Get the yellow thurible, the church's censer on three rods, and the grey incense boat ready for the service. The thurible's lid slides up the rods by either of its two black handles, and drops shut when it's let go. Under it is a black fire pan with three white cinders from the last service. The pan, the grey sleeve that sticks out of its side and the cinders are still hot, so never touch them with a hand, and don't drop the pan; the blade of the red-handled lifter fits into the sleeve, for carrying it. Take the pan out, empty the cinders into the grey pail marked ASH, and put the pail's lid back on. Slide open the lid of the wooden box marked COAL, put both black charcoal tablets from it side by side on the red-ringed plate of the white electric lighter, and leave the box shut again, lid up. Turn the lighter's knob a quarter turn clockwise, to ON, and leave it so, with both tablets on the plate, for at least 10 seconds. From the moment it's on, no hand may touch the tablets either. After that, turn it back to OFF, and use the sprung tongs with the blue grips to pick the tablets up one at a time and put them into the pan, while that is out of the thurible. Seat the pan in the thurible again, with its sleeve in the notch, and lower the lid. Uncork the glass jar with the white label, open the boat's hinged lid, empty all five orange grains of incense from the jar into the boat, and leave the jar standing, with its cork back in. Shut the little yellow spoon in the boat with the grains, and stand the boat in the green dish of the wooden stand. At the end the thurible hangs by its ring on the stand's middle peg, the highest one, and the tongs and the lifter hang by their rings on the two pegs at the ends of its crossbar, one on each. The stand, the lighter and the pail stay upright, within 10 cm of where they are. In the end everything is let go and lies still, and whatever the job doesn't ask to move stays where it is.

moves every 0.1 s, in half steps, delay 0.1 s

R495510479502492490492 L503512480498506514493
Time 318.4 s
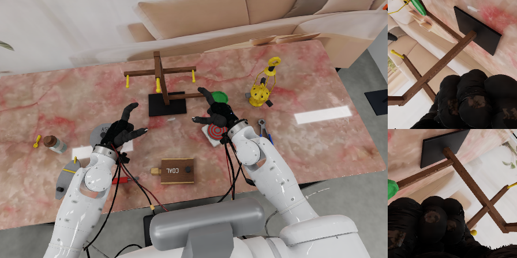C565 R505686355404523514486502401096e581663241 L453688342593514535463516592095e407663215

R488518458503484478492 L508526463494512527493
R485526443504478472490 L512532451491516533490
R483526439504478472493 L514532450491516533493
R484528437504478472489 L514532448491516533490
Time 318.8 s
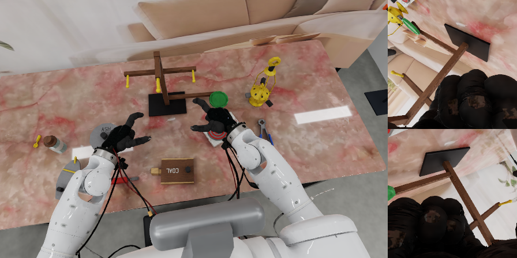C565 R503691346408540503500507400081e586660240 L454694334590537525469513594080e402660212

R484526437504476472492 L514532448491518533493
R484528437503476470490 L514532448492518535490
R484526437505476470492 L514530450492516535493
R484524437504478472490 L516530448491516533490
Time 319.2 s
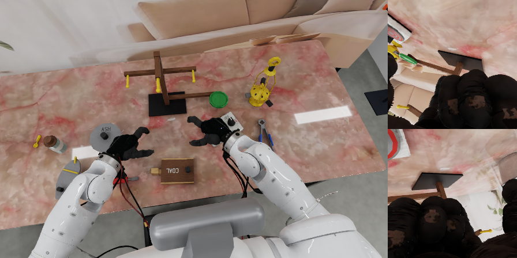C565 R500696333420559490518509402064e591657240 L455700324579560512476511597065e396656211

R484526437502478472493 L514530448491516533493
R482526436504476472490 L514532448491518533490
R483522441504478472492 L516528452493518531493
R487512464502486484500 L511516471497510518500
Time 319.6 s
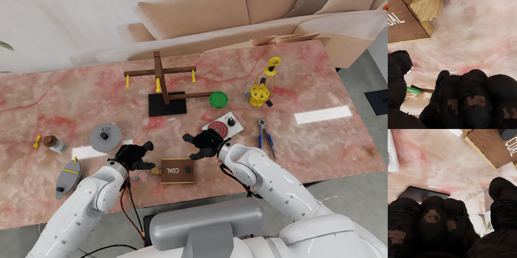C565 R497702321436575481535505406049e595654241 L457707314562578500485512598049e392653211

R488508470502488488493 L512512476496508514494
R491514466502488484492 L506516475495508517493
R487512464502488486500 L510512475496508516500
R492508474502490490500 L507508483498506512500
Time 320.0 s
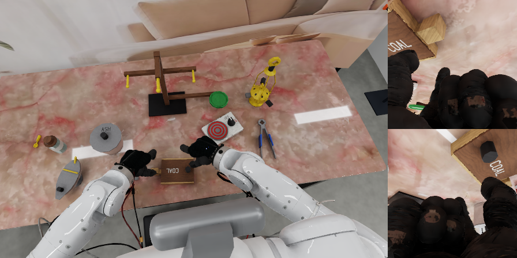C565 R495704315446581477543503410041e596653242 L459710309553585494489514598043e391652212

R493506481502492490494 L505502493
R495506483501492492494
R492504485501494494500
R496506485501494492500
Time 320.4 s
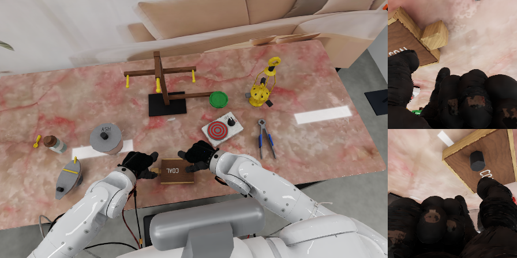C565 R494706311452584475547501412035e596653243 L459710308551586494490513599043e391652213

R494504485501494494500
R494504487501496494500
R496504487501496494500
R495502491
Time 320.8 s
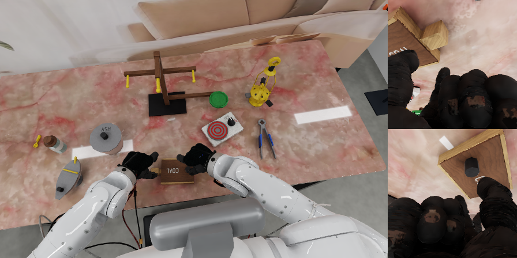C565 R493707309457587475550500414035e595654243 L459710308551586494490513599043e391652213

R497500495
hold
hold
R498516500 L500518498
R498534500500498500500 L500536498
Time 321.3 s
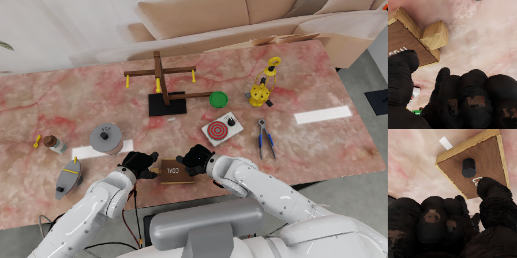C565 R493707308457587475551500414035e595654243 L459711308551586494490513599043e391653213

R498542498 L503544496498498500500
R500538498 L503540496
R500532498 L503534496
R500530500 L501532496
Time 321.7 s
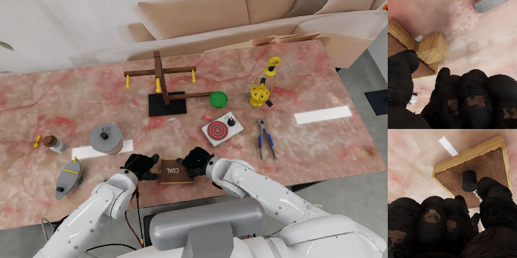C565 R493715308457587474551500414035e594655243 L459718308551586494489513598043e393654213

R498518500500498500466 L503520496498500500460
R498506500500498500466 L503510496498500500460
R500500500500500500483 L502504498498500498482
R500500500500500500483 L502502498498500498482
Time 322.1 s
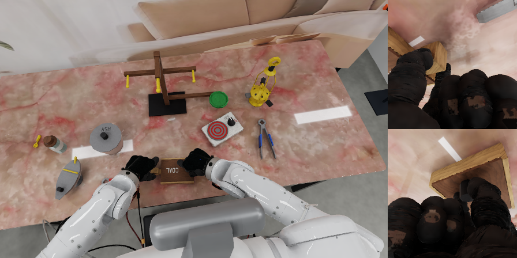C565 R493717308457587474552500415019e593655243 L459721308551586494489514598021e394655213

R500500500500500500483 L502502498500500500482
R526500500
R553500500
R570500503
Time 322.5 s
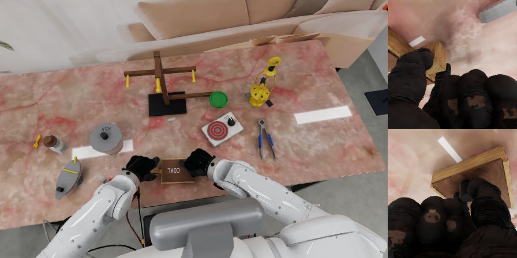C565 R497717308457586474552500415019e596653242 L460721308551586494489514598021e394655212

R576500504
R552500502
R554500502
R566500502
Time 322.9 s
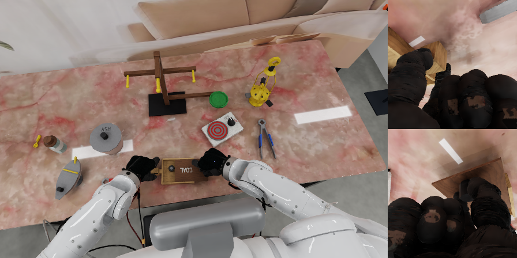C565 R510717308457586474552500415019e604644241 L460721308551586494489514598021e394655212

R552502502
R548502503
R552502502
R540502502
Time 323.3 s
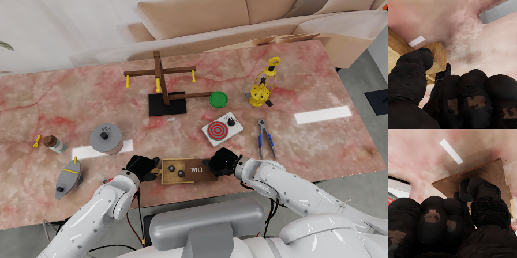C565 R519716308457586474552500415019e609639240 L460721308551586494489514598021e394655212

R520502501500502498517
R508502501500502500517
R506502503500500500513
hold
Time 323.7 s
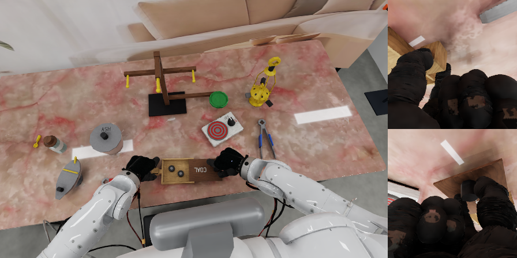C565 R521717308457586474552500415031e610636241 L460721308551586494489514598021e394655212

R502482502
R502468502
R502466502
R502480500
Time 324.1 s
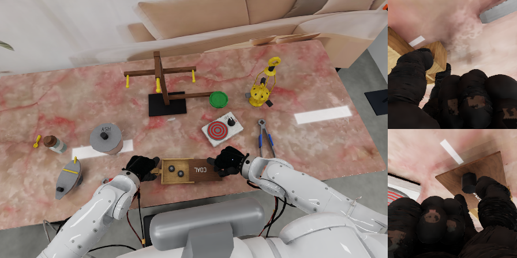C565 R521712309457586474552500415031e611634241 L460721308551586494489514598021e394655212

R502484500
R502484500
R502484500
R502486500
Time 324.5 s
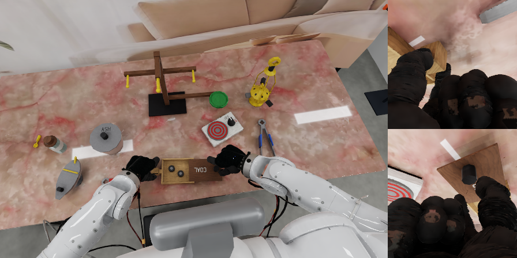C565 R521709309457586474552500415031e613632242 L460721308551586494489514598021e394655212

R500486500
R500484500
R502488500
R502496500
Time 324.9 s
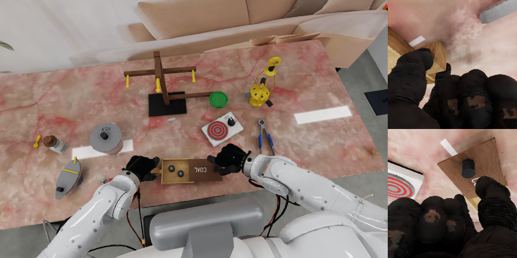C565 R521706308457586474552500415031e613630242 L460721308551586494489514598021e394655212

hold
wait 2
R488502500504488499500
R475502502510474498500
R467502505512468500500
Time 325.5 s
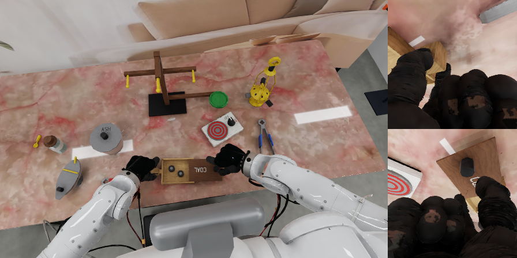C565 R519707308461588473560502420031e613632243 L460721308551586494489514598021e394655212

R467502507512466500500
R466502509512466500500
R464500509512468500500
R464500509512468500500
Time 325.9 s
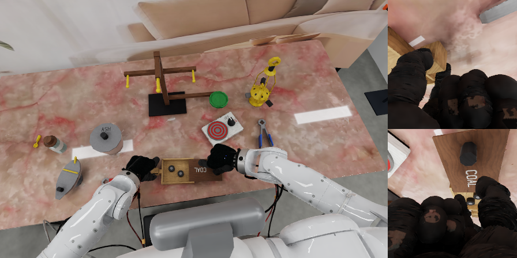C565 R512708308469591472578508438031e609638248 L460721308551586494489514598021e394655212

R465500507514466502500
R464500509514466502500
R465502507512466500500
R462500508512466500500
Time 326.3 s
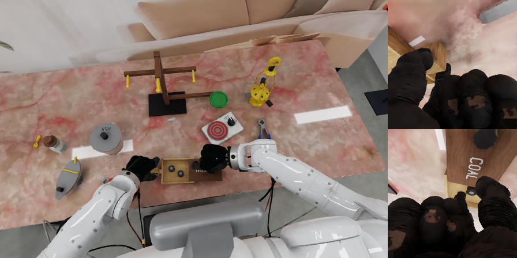C565 R505708309476593473591512461031e604643254 L460721308551586494489514598021e394655212

R463500506512466500500
R465500507512466500500
R465500507512466500500
R462502508512466500500e474498561
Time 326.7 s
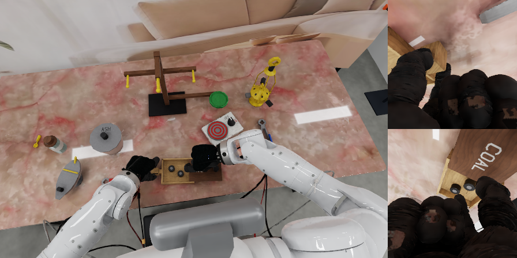C565 R498709309484596477598514490031e598646264 L460721308551586494489514598021e394655212

R463502506512466500500e476492565
R466502509514466498500
R465500507512466498500
R463500504512466500500
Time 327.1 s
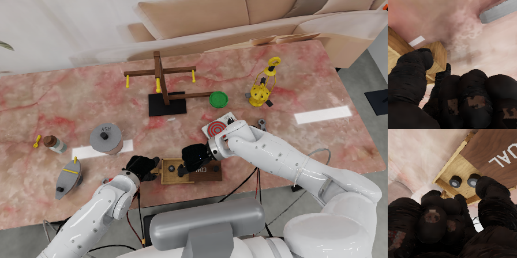C565 R492710309489598482598513513031e592646274 L460721308551586494489514598021e394655212

R465500507512466500500e466480565
R465500507512466498500e463474569
R468502509515464496500
R479500507508478499500
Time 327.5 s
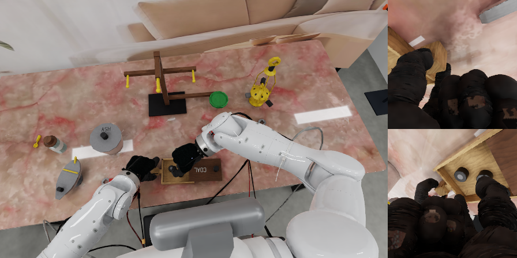C565 R484710310494599489591510540031e584643285 L460721308551586494489514598021e394655212

R481500505506484499500
R481502503508480499500
R478500501508480501500e472480536
R485500504504488499500e481480529
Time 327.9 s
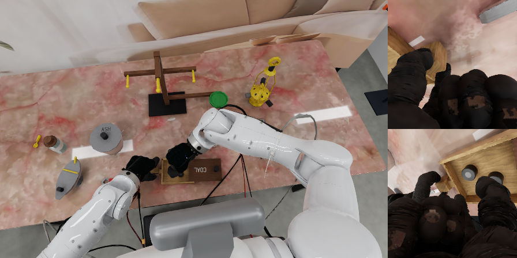C565 R480711310495600493586508551031e579641291 L460721308551586494489514598021e394655212

R491502503505488497500
R488500502506486499500
R486500502506484501500
R486500502506484499500
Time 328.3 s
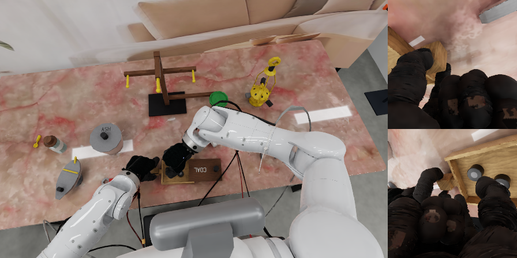C565 R478711310496600496581506559031e576639295 L460721308551586494489514598021e394655212

R491502503504490499500
R494500501
hold
hold
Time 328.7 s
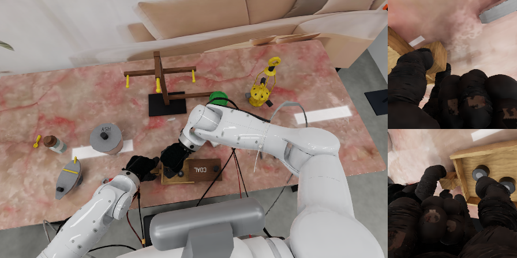C565 R477711310496600497578505562031e573638297 L460721308551586494489514598021e394655212

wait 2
R500520502
R498538502
R496548497
R497546495
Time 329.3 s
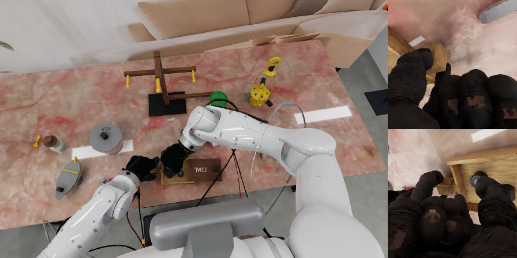C565 R476717311496600498578504562031e571639296 L460721308551586494489514598021e394655212

R499540496
R501534496
R501518496
R501506496
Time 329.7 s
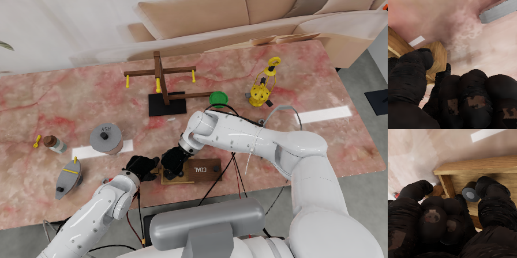C565 R476723311496600498578504562031e568641296 L460721308551586494489514598021e394655212

R501504496498500500467
R501504496498500500467
R500502498498500500482
R500502498500500500482
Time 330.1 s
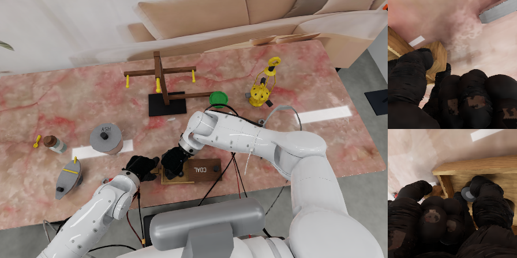C565 R476723311496600497578505562021e568641296 L460721308551586494489514598021e394655212

R500502498500500500482
R500478498
R500454498
R497438504
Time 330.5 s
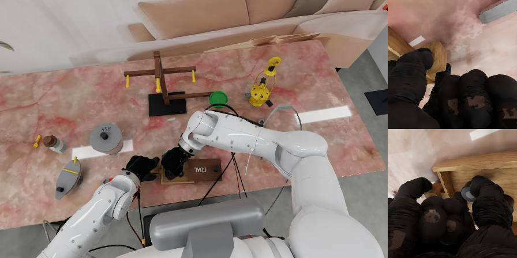C565 R476719310497600496578505563020e569640296 L460721308551586494489514598021e394655212

R499438506
R499462504
R499486504
hold
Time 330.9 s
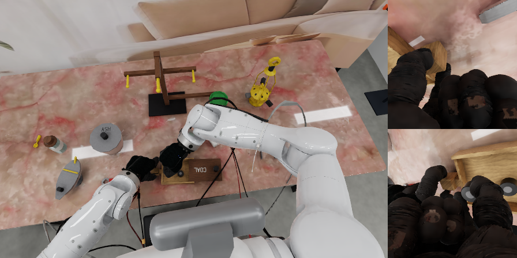C565 R476712310496600497578505563020e572638297 L460721308551586494489514598021e394655212

hold
R519498519498504498490
R537496536496510497490
R549496552496514497490
R552496555496514497490
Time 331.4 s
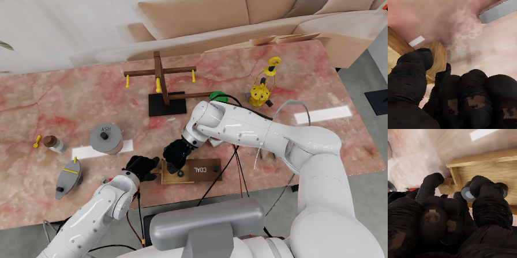C565 R483711317498600494582505557020e575636297 L460721308551586494489514598021e394655212

R550496554498514498490
R551496552498516498490
R553496553498516498490
R553496553500516498490
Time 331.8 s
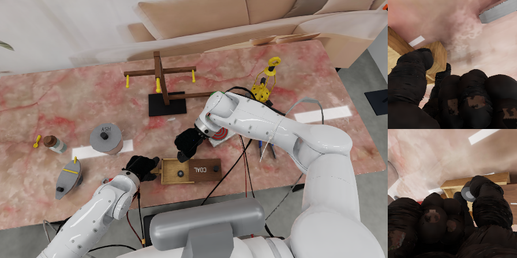C565 R494710327499600493587505548020e580633296 L460721308551586494489514598021e394655212

R552496555500518500490
R554496555500518500490
R555496553500518500490
R553496553502518500490
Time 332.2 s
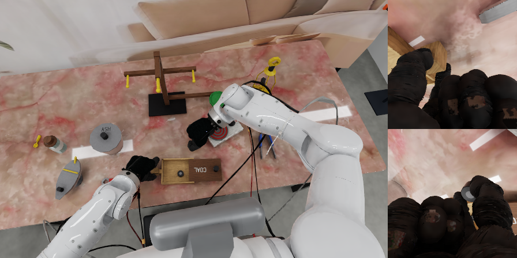C565 R504710338498600493593505537020e583631295 L460721308551586494489514598021e394655212

R553496553504520501490
R553496553504520501490
R553498551504520501490e517486497
R555498551504520501490
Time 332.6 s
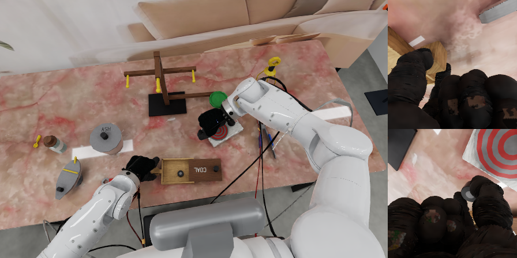C565 R513709347496600496597505526020e586630294 L460721308551586494489514598021e394655212

R551500546504518499490
R537514534504514501490
R527528524504510503490
R515536508
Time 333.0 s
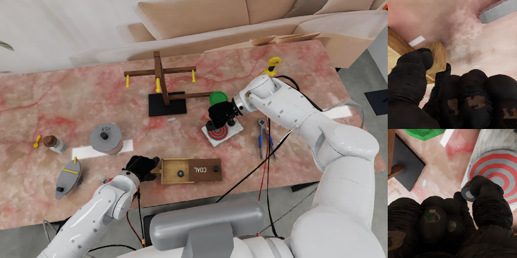C565 R521711355495600500599505516020e587630294 L460721308551586494489514598021e394655212

R504536501
R499522496
R499510496
R498502498498500500518
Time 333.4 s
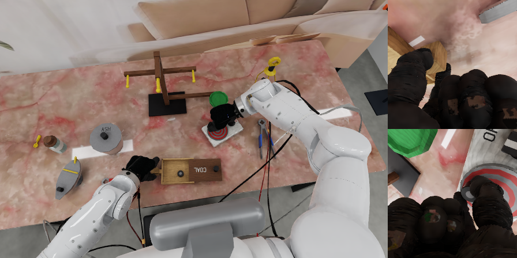C565 R521715355495600499599505515020e585631294 L460721308551586494489514598021e394655212

R500502498498500500518
R500502498500500500512
hold
R500480498
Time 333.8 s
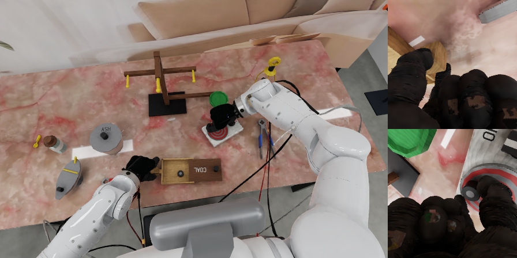C565 R521715355495600499599505515033e586631294 L460721308551586494489514598021e394655212

R500460498
R499448504
R499448504
R500468502
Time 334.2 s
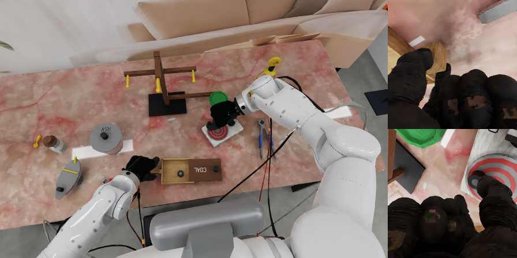C565 R521707354495600498599505515033e589629293 L460721308551586494489514598021e394655212

R500488502
hold
hold
R487502482494510501500
R473504463488522502500
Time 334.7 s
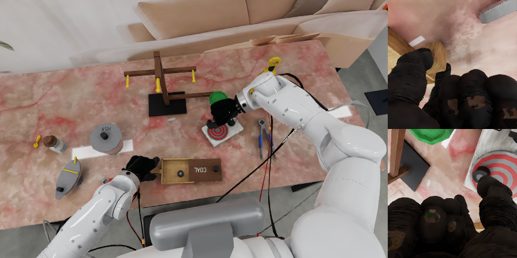C565 R519705353494600497599506509033e592629290 L460721308551586494489514598021e394655212

R464510444484526501500
R463510438483528503500
R461510435483528503500
R463512436481528503500
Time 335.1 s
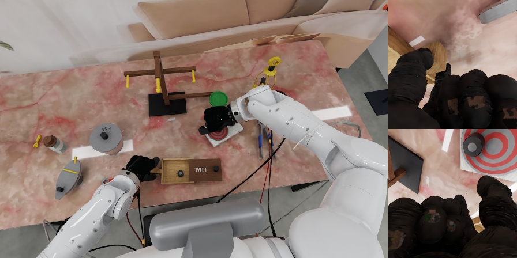C565 R513706344491599488599507488033e596632284 L460721308551586494489514598021e394655212

R459510435481528503500
R461510437483528503500
R459510435483528503500e514510472
R461510435481530503500e510510473
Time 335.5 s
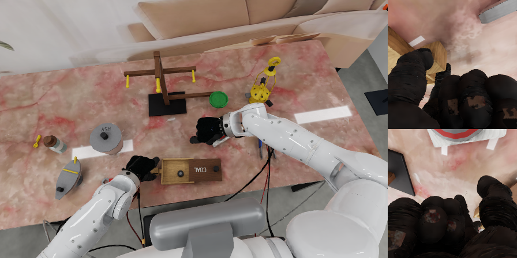C565 R504708333484596478593507465033e599636277 L460721308551586494489514598021e394655212

R461510435481528503500
R459510435483528503500
R459508437483528503500
R459508437483528503500
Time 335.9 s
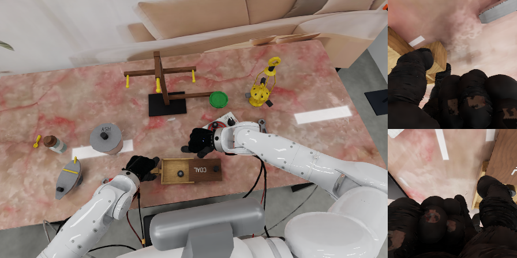C565 R497709321477593471583503445033e600639273 L460721308551586494489514598021e394655212

R474504460490516502500
R475504464489512504500
R477504468490518502500
R476504462490516502500
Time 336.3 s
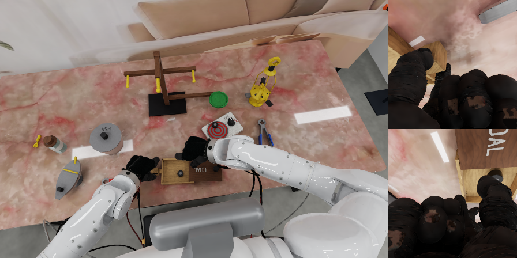C565 R492710314471590467575500433033e599642269 L460721308551586494489514598021e394655212

R480502471491510503500
R483504477494508501500
R487504482496508501500
R487502480496506501500
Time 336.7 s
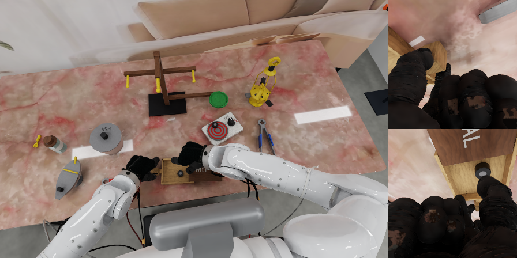C565 R489711309467588466569497428033e598644267 L460721308551586494489514598021e394655212

R489504480496506501500
R489502482496506501500
R491504482494506501500
R490504484496506501500
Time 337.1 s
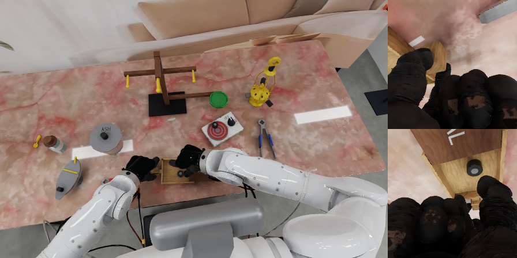C565 R487711307466587465566496425033e597646266 L460721308551586494489514598021e394655212

R494502489
R495502493
R498502498
hold
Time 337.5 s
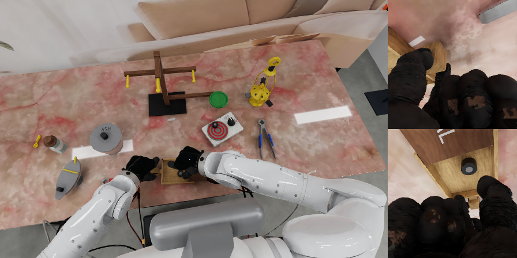C565 R486711306465587465565496424033e597647266 L460721308551586494489514598021e394655212

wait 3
R500522498
R498540498
R499548494
R499546494
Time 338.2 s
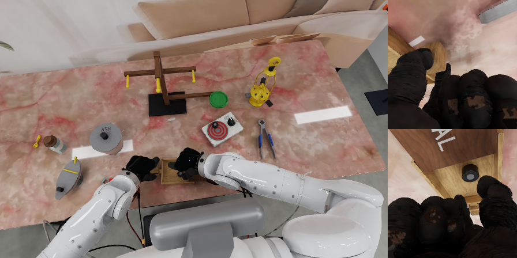C565 R486717306465587465565496424033e595648265 L460721308551586494489514598021e394655212

R499540496
R498534498
R498518498
R500506498
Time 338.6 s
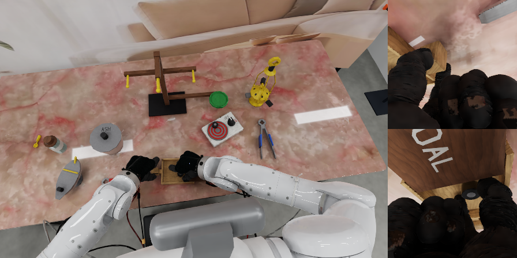C565 R486723306464587465565496424033e594650265 L459721308551586494489514598021e394655212

R501504496498500500465
R501504496498500500465
R503504496498500498482
R503504496498500498482
